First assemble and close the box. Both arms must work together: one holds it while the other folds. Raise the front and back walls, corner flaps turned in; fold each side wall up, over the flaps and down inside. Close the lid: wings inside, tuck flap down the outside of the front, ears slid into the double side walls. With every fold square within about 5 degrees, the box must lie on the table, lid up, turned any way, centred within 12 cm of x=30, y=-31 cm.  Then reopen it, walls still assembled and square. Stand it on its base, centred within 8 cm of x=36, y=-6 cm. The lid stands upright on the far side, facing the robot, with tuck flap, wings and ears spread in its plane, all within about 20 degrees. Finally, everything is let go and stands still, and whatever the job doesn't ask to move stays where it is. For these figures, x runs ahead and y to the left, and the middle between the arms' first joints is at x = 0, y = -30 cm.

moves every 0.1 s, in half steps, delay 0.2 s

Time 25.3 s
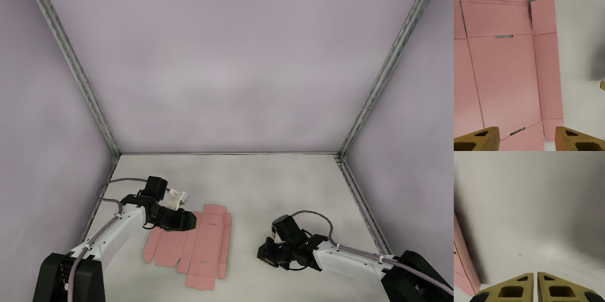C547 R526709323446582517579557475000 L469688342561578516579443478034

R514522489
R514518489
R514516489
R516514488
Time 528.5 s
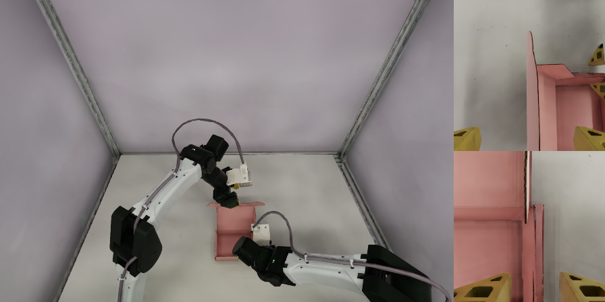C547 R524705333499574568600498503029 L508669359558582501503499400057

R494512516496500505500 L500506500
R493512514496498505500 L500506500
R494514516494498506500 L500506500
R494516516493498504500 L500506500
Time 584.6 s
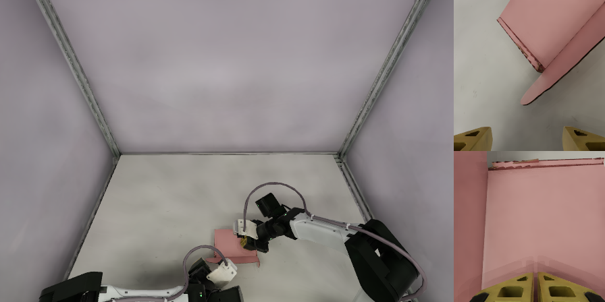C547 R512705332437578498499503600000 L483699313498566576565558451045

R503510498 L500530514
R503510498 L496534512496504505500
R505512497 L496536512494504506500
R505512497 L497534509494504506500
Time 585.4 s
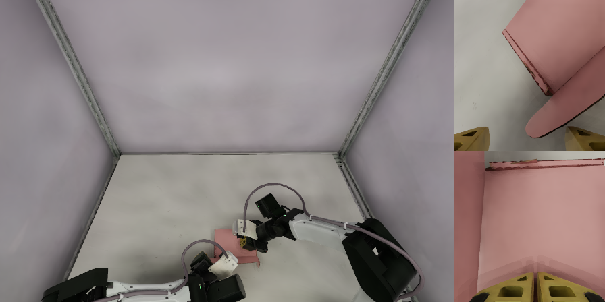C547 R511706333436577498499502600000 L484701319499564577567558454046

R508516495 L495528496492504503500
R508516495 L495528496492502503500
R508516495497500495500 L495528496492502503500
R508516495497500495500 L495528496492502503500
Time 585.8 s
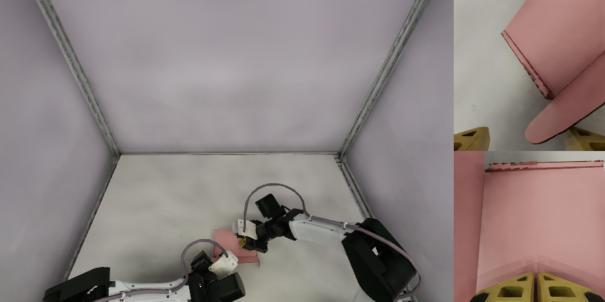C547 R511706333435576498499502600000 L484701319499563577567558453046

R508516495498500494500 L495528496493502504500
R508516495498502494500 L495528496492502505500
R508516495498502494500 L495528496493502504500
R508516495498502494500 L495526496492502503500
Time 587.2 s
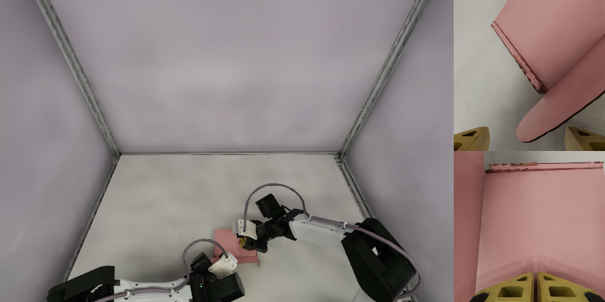C547 R511706333435576498499502600000 L483704319498566575566558451046

R510514494497502492500
R508514495497502492500
R510514494497502492500
R510514494497502492500
R509514496497502492500 L500508496500490488496
R510514494497502492500 L501512494501480476500
R510514494497502492500 L505514492502470466491
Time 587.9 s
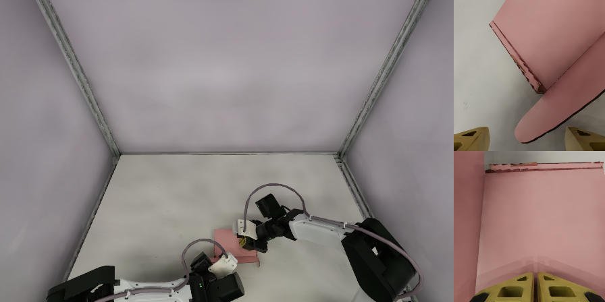C547 R511706333435576498499502600000 L483704319498566575566557451046

R508514495497502492500 L511512491502464458493
R510514494497502492500 L515508490501462454490
R511514495497502492500 L520504490504462450493
R511514495497502492500 L523500492504460450490
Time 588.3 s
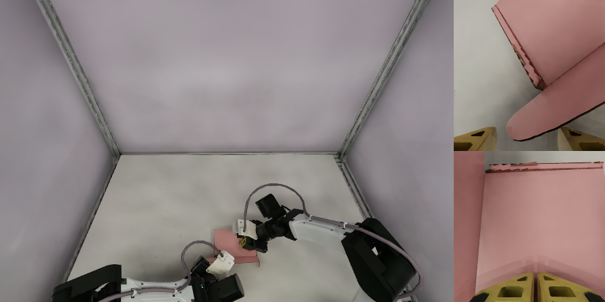C547 R511706333435576498499502600000 L482707318497567574578548460035

R508514495497502492500 L526498493505460449493
R510514494497502492500 L528494496504462450492
R508514495497502492500 L532488498506462451495
R511514495497502492500 L532484501506464454493
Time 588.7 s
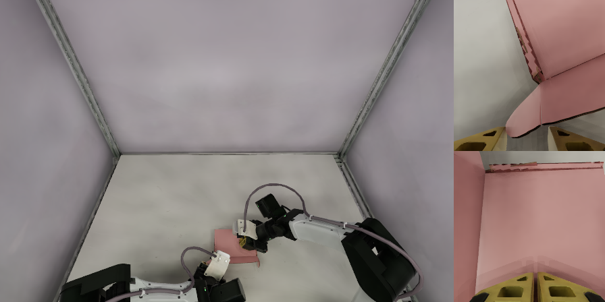C547 R511706333435576498499502600000 L483710317496567574592532476023

R508514495498502494500 L531486499505466456495
R510514494497502492500 L524486501506470461495
R508514495497502492500 L522486500504474466500
R510514494497502492500 L519486500505482475500
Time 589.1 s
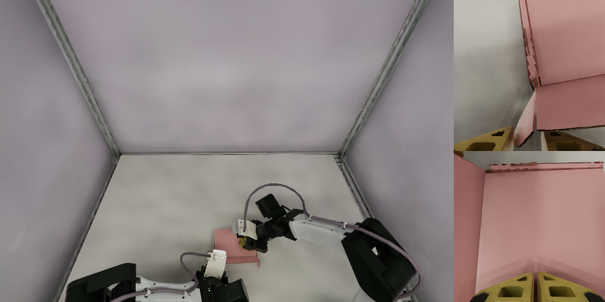C547 R511706333435576498499501600000 L485710317497567574599513492015

R510514494497502492500 L519486500504486481500
R511514495497502492500 L519486500506492487500
R511514495497502492500 L517486501505494490500
R510514494497502492500 L517486501505498492500
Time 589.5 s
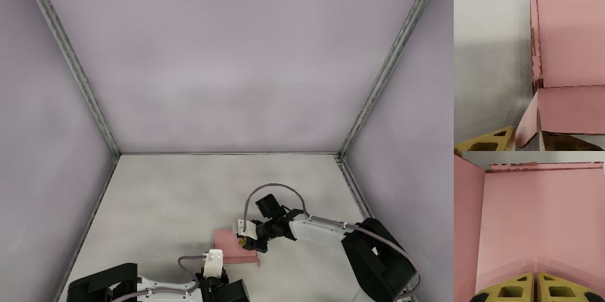C547 R511706333435576498499501600000 L486710316497567574600503501014

R508514495497502492500 L517484501506498494500
R508514495497502492500 L515484502504498495500
R510514494497502492500 L514486500504498495500
R511514495497502492500 L514486500504498495500
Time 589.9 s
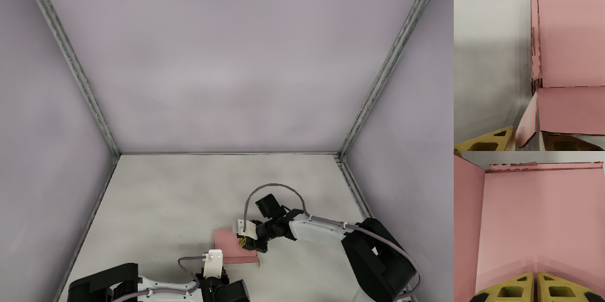C547 R511706333435576498499501600000 L486710316497567574600502502014

R511514495497502492500 L514486500505498497500
R510514494497502492500 L514486500
R510514494497502492500 L514486500
R510514494497502492500 L513486501
R508514495497502492500 L513484501
R508514495497502492500 L508486502
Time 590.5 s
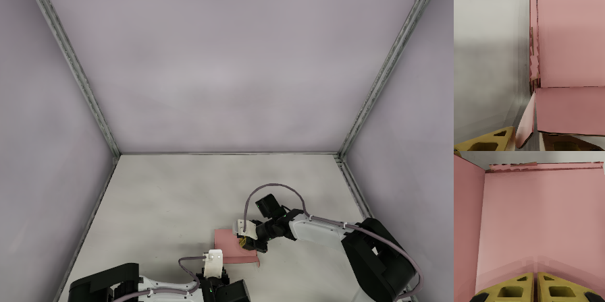C547 R511706333435576498499501600000 L487710316498567574600501502014

R510514494497502492500 L504488502
R511514495497502492500 L504490502
R511514495497502492500 L504490502
R510514494497502492500 L504490502
R510514494497502492500 L503490501
R508514495497502492500 L503490501
R510514494497502492500 L504490502
R510514494497502492500 L502490503
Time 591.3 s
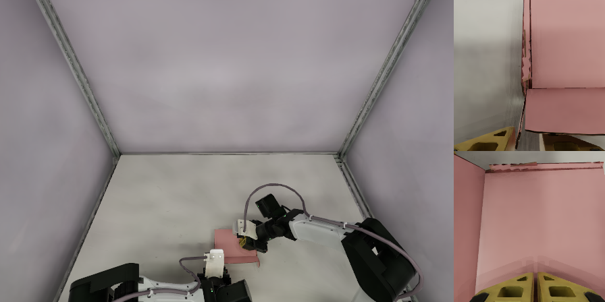C547 R511706333435576498499501600000 L488710316499567574600499502014

R511514495497502492500 L502490503
R511514495497502492500 L499492503
R510514494497502492500 L499492503
R508514495497502492500 L499492503
R508512495497502492500 L498494501503500501495
R507512496497502492500 L497496502503500501495
R507510496497502492500 L496498500
R505510497497502492500 L496498500
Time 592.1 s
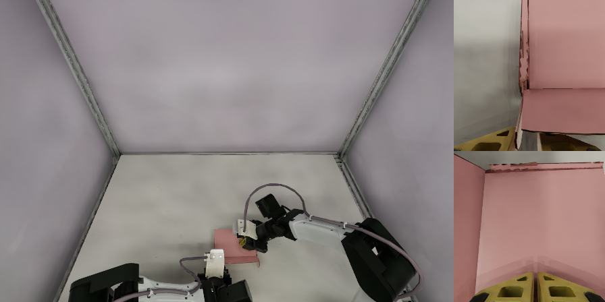C547 R511706333435576498499501600000 L488709316499567574600499502010

R506510498497502492500 L496498500504500502495
R506510498497502492500 L494498502504500502495
R507510500497502492500 L494498502
R507510500498502494500 L496498500
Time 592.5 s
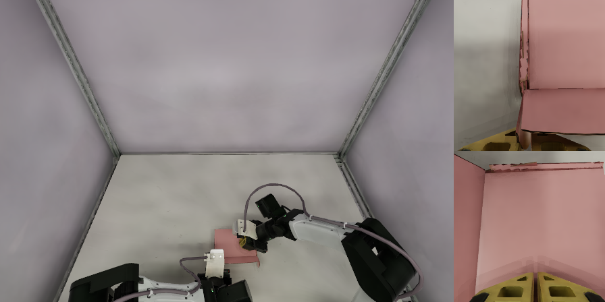C547 R511706333435576498499501600000 L488709316499567575600499502002

R507508500498502494500
R506510498497502492500
R505510497497502492500
R505510497497502492500
R506510498497502492500
R507510500497502492500
R507510500497502492500
R507510500497502492500
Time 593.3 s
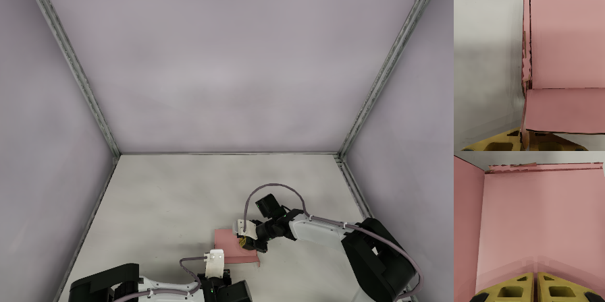C547 R510706333435576498499501600000 L488709316499566575600499502000

R507508500498502494500
R507508500498502494500
R506508498498502494500
R505510497497502492500
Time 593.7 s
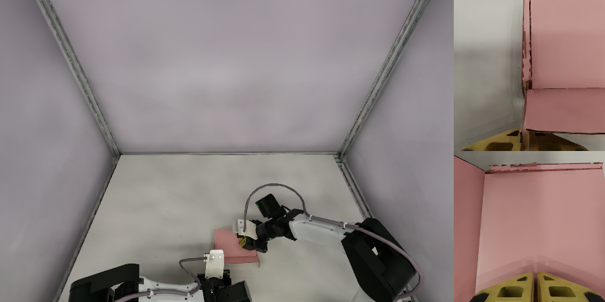C547 R510706333435576498499501600000 L488709316499566575600499502000

R505510497497502492500
R506510498497502492500
R507510500497502492500
R507510500497502492500
R506510498497502492500
R506510498498502494500
R506508498498502494500
R507510500497502492500
R506510498497502492500
R506510498497502492500
R506510498497502492500
R507510500497502492500
R507510500497502492500
R506508498498502494500
R504508500498502494500
R506510498498502494500
R506510498497502492500
R506510498497502492500 L504500500499500498500
R506510498497502492500 L508502497496500498500
R506510498497502492500 L508502497496502498518
R507510500497502492500 L508502497496502498518
R506508501498502494500 L508504497496502498512
R504506500 L508508497494502499500
R506506501 L507510496493502497500
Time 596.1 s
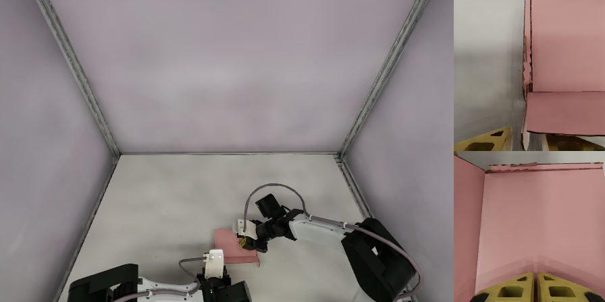C547 R510706333435576498499501600000 L488708317499565576600499503017

R506506501 L508510495493502497500
R504506500 L506508494494502499512
R504506500 L505504492497500502512
R506506501 L504498483496500500509
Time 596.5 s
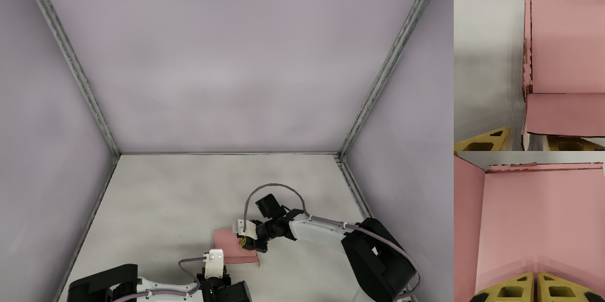C547 R510706333435576498499501600000 L488708317499564577600499503021

R506506501 L505492475
R504506500 L506482465494500499500
R504506500 L507472462493500497500
R506506501 L506468461493498497500
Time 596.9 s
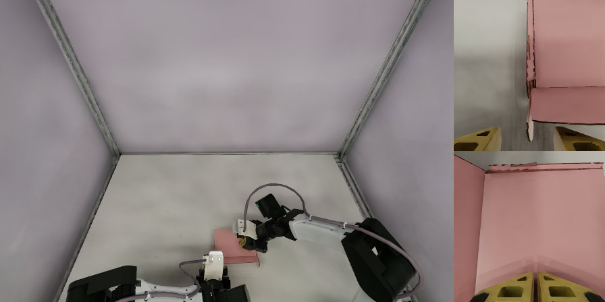C547 R510706333435576498499501600000 L487708315498564577600500502032

R506506501 L503470460493498500500
R506506501 L503474467494496502500
R504506502 L504478476495496503500
R505506504 L506474491497496502496
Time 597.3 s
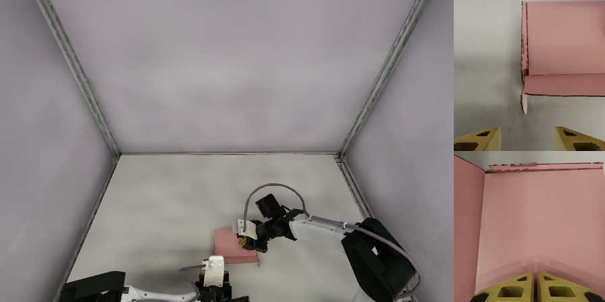C547 R510706333435576498499501600000 L489701309501563578600498500032

R505506504 L511472502498496501500
R505506504 L516472514498498501494
R504506502 L520474523498498501494
R504506502 L522482534499500503494
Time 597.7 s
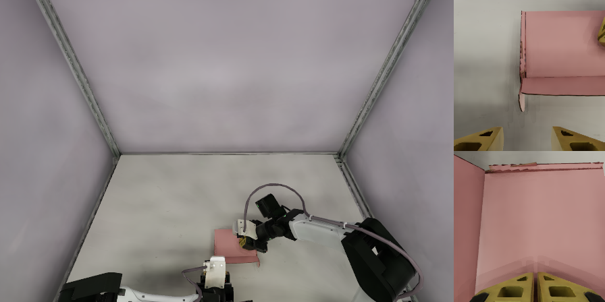C547 R510706333435576498499501600000 L490697309500562579600498501028

R504506502 L521486541499500503494
R504506502 L525496543499502503494
R504506502 L534502545500504500494
R504506502 L535512544499504498494
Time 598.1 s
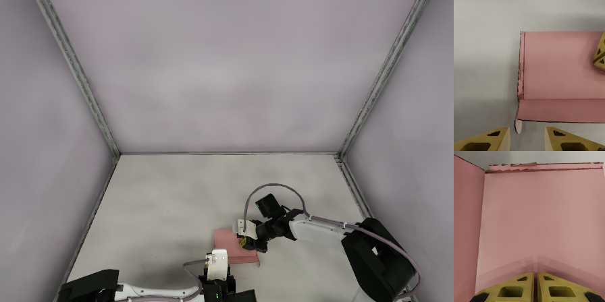C547 R510706333435576498499501600000 L490694314497560580600500503019

R504506502 L537520543499504498494
R504506502 L534526538499504498495
R504506502 L532530534499506498495
R504506502 L527532516499506498495
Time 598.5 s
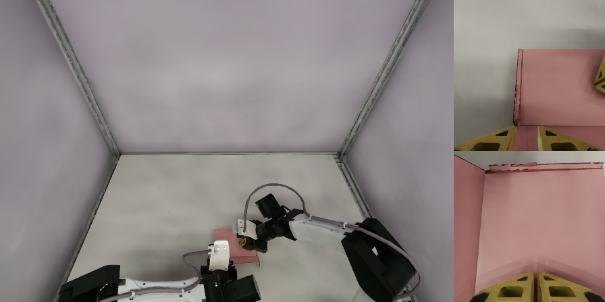C547 R510706333435576498499501600000 L492693320497558581600500504011

R503506501 L522538498497506499495
R503506501 L517544482494504502500
R504506502 L514544477494502502500
R504506502 L514540477493502500500
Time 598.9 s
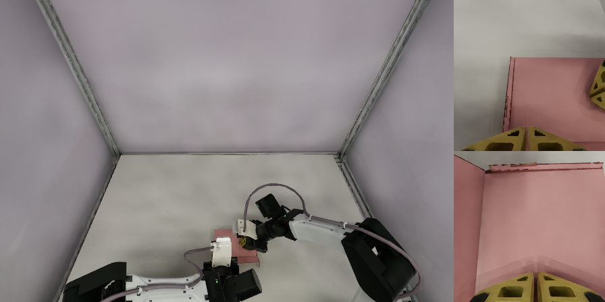C547 R510706333435576498499501600000 L493695323498556583600499503000

R504506502 L509542480493500500500
R504506502 L505542482494500502507
R504506502 L504542483492500503500
R504506502 L504542483492500503500
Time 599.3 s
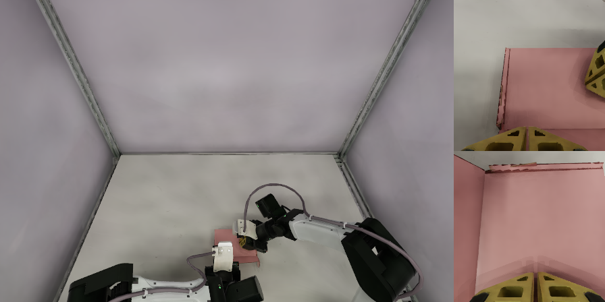C547 R510706333435576498499501600000 L495696321499556583600499502000

R504506502 L505540485493500500500
R504506502 L505542485492500503500
R504506502 L503542486492500503500
R504506502 L505538490492500503500
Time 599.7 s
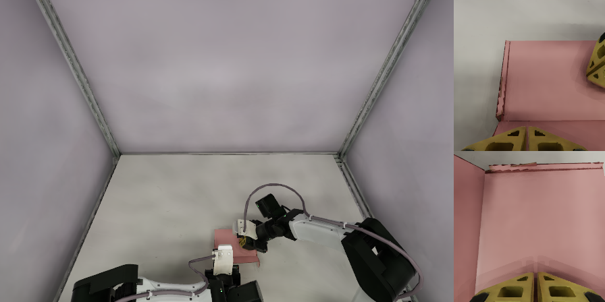C547 R510706333435576498499501600000 L494699319498555583600499502000

R504506502 L506532491493500500500
R504506502 L506530491493502500500
R504506502 L505530492493502500500
R504506502 L507530493493502500500
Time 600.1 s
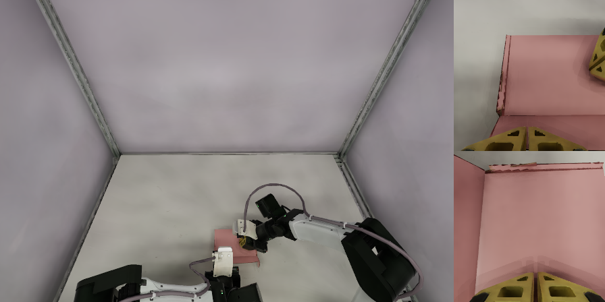C547 R510706333435576498499501600000 L494700318498556583600499503000

R504506502 L510526494493502500500
R504506502 L510526494493502500500
R504506502 L510524494493502500500
R504506502 L510526494493502500500
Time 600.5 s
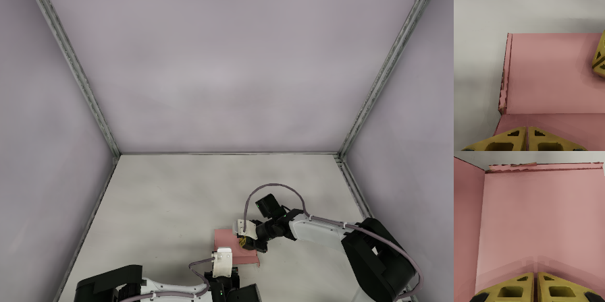C547 R510706333435576498499501600000 L494700318498556583600500503000

R504506502 L510526494493502500500
R504506502 L510526494493502500500
R504506502 L510526494493502500500
R504506502 L510526494493502500500
R504506502 L508524495493502500500
R504506502 L507518493493502500500
R504506502 L506512494494500499500
R504506502 L504510495494500499500
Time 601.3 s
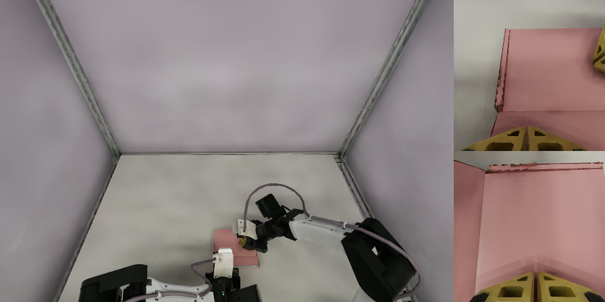C547 R510706333435576498499501600000 L494702318498556583600500503000

R504506502 L504510495494500499500
R504506502 L504508495494500499500
R504506502 L504508495494500499500
R503506501 L504508495494502499500
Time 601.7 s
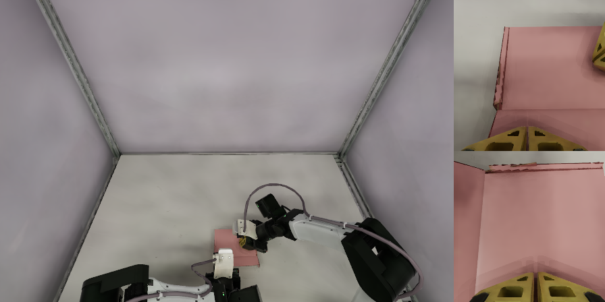C547 R510706333435576498499501600000 L494703318498556583600500503000

R503506501 L504508495494502499500
R504506502 L504508495494502499500
R504506502 L504508495493502500500
R504506502 L504508495494502502500
R504506502 L503512493494502502500
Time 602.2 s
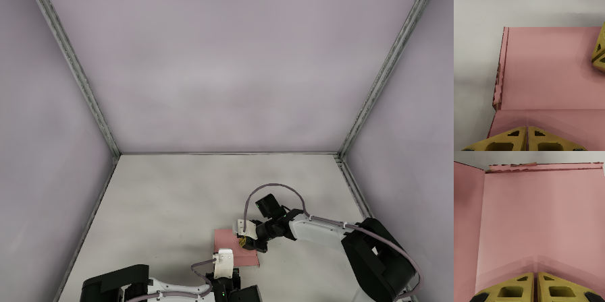C547 R510706333435576498499501600000 L495703318498556583600500503000

R504506502 L503514493494502502500
R504506502 L502518492494502502500
R504506502 L502520492494500499500
R504506502 L503522493
R504506502 L501524494
R504506502 L501524494
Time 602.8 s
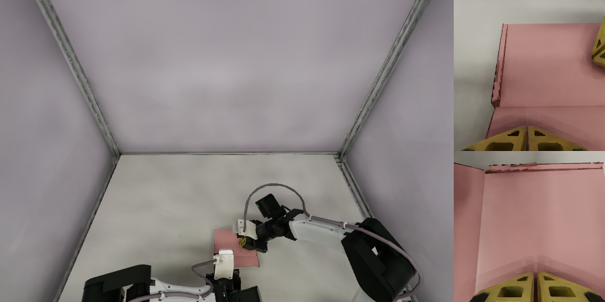C547 R510706333435576498498501600000 L495704317498556583600500502000

R504506502 L501522494
R504506502 L502520496
R504506502 L502520496
R504506502 L501516497
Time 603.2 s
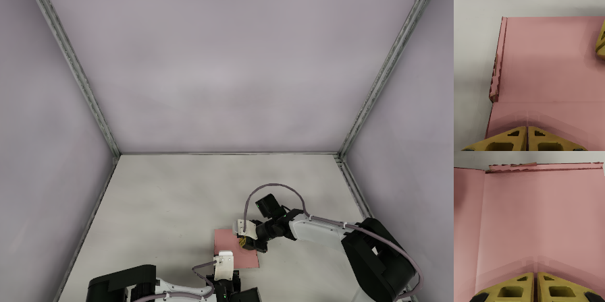C547 R510706333435576498498501600000 L495706317498556583600500503000

R504506502 L501514497
R504506502 L501512497
R504506502 L501512497494502502500
R504506502 L501512497494502502500
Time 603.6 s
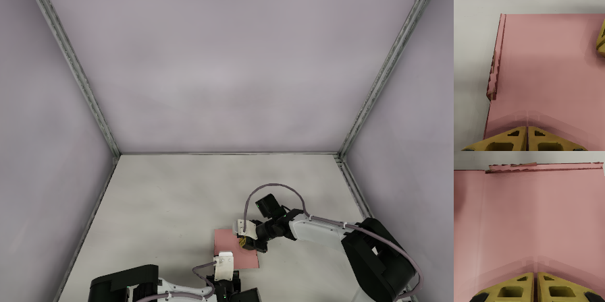C547 R510706333435576498498501600000 L495706317498556583600499503000

R504506502 L498512497494502502500
R504506502 L498512497494502502500
R504506502 L498512497494502502500
R504506502 L501510497494502502500
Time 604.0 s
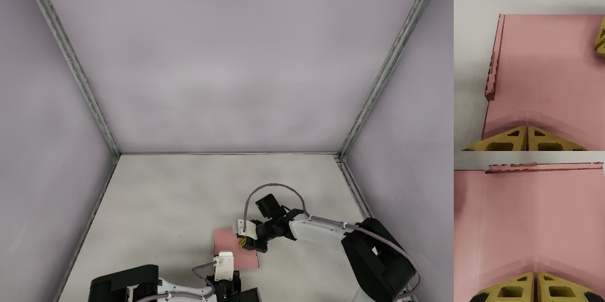C547 R510706333435576498498501600000 L495706317498556583600499503000

R504506502 L501510497494502502500
R504506502 L501510497494502502500
R504506502 L501510497494502502500
R504506502 L501510497495502503500
R504506502 L500510496495502503500
R504506502 L500510496495502503500
R504506502 L498510497495502503500
R504506502 L498510497495502503500
R504506502 L498510497495502503500
R504506502 L501510497495502503500
R504506502 L499510498495502503500
R504506502 L499510498495502503500
R504506502 L500508496494502502500
R504506502 L501508497494502502500
R504506502 L499508498495502503500
R504506502 L499508498
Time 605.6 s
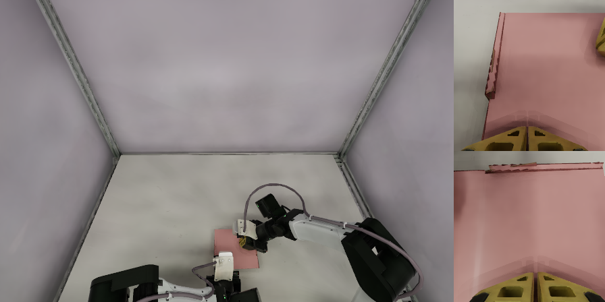C547 R510706333435576498498501600000 L495707317499556583600498503000

R504506502 L499508498
R504506502 L499512498
R503506501 L498516501
R503506501 L499518503
R504506502 L498520504
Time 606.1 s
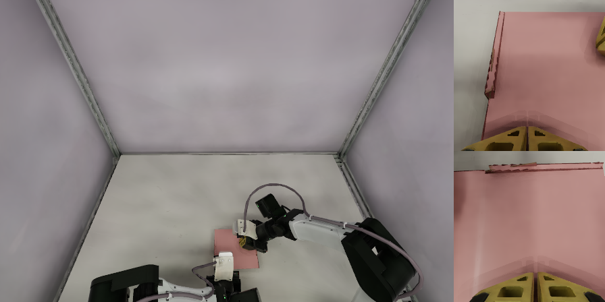C547 R510706333435576498498501600000 L495707317499556583600498503000

R504506502 L499518506
R504506502 L500518507
R504506502 L501516509
R504506502 L499518510
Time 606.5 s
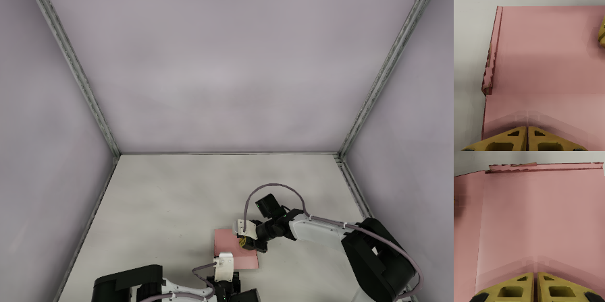C547 R510706333435576498498501600000 L495709317499556583600499502000

R504506502 L499516510
R504506502 L498516508
R504506502 L500514507
R504506502 L499512506
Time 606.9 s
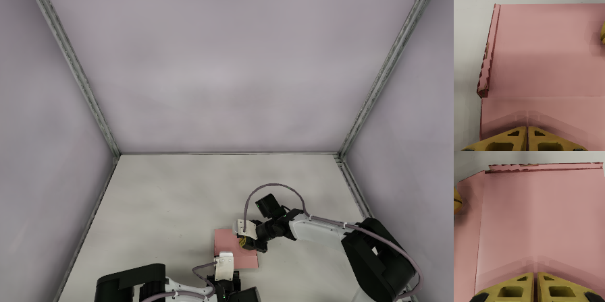C547 R510706333435576498499501600000 L495710318499556583600499502000

R504506502 L498510504
R504506502 L498508504
R504506502 L497508502
R504506502 L497508502
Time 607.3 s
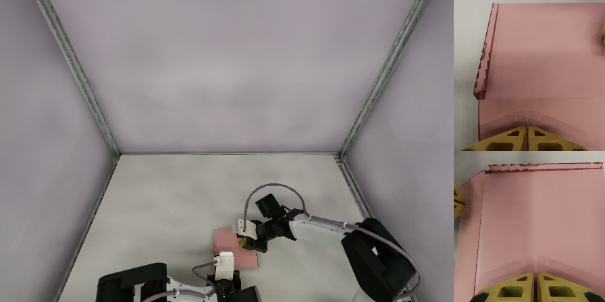C547 R510706333435576498499501600000 L496710319499556583600499502000

R504506502 L497508502
R504506502 L497508502
R504506502 L497508502
R504506502 L497508502
R504506502 L498506501
R504506502 L498504501
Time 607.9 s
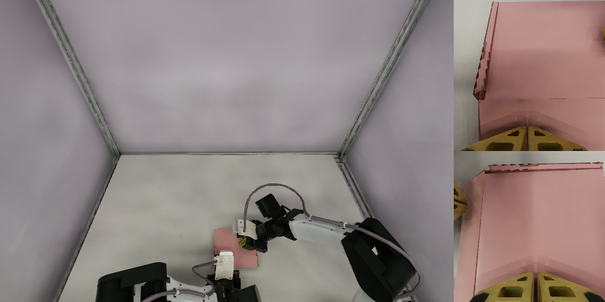C547 R510706333435576498499501600000 L495711319499557582600499501000

R503506501
R503506501
R504506502
R504506502 L499504503
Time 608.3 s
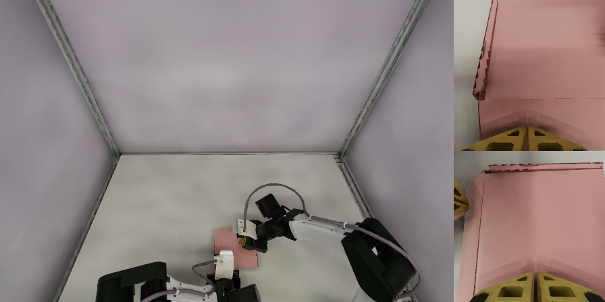C547 R510706333435576498499501600000 L495711319499558582600500501000

R504506502 L499504506
R504506502 L498504508
R504506502 L499502510
R504506502 L501500509
R504506502 L503498508
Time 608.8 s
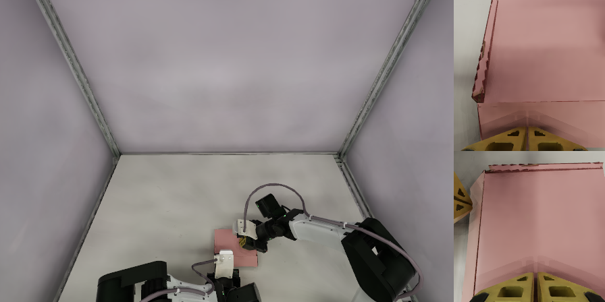C547 R510706333435576498499501600000 L495712320499558581600500501000

R504506502 L503496505
R503506501 L503494505
R503506501 L503492505
R504506502 L503490505
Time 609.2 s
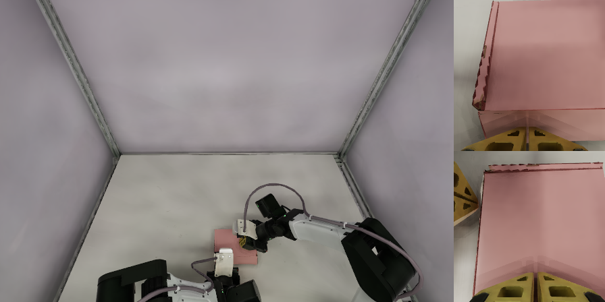C547 R510706333435576498499501600000 L495712321499558581600501501000

R504506502 L503490505
R504506502 L505490504
R504506502 L505490504
R504506502 L507488503
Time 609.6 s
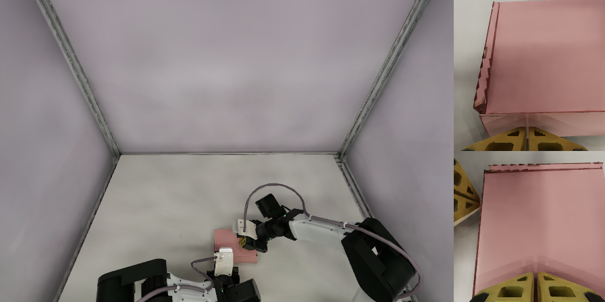C547 R510706333435576498499501600000 L494712321498558581600502501000

R504506502 L507488503
R504506502 L507488503
R504506502 L507488503
R504506502 L507488503
R504506502 L507488503
R504506502 L507490503
R504506502 L507490503
R504506502 L507490503
R503506501 L507490503
R503506501 L507490503
R504506502 L506490501
R504506502 L506490501
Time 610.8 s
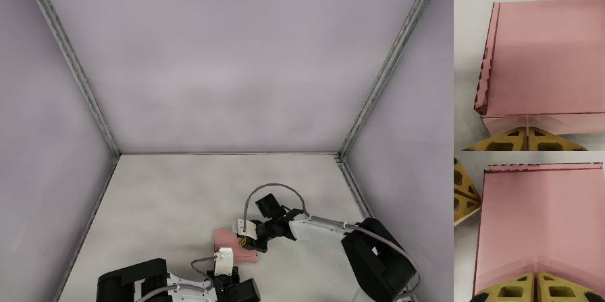C547 R510706333435576498499501600000 L494712322498558581600502501000

R504506502 L506492501
R504506502 L506496501
R504506502 L506496501
R504506502 L506496501
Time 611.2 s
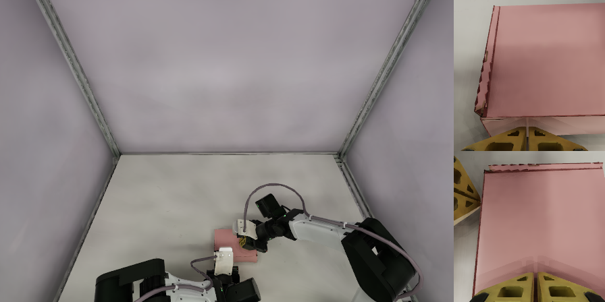C547 R510706333435576498499501600000 L494711322498558581600501501000

R504506502 L506496501
R504506502 L506496501
R504506502 L506496501
R503506501 L503496501
R504506502
R504506502
R504506502
R504506502 L501498502
R504506502
R502506503 L500498504
R502506503 L500498504
R503506505 L500496504
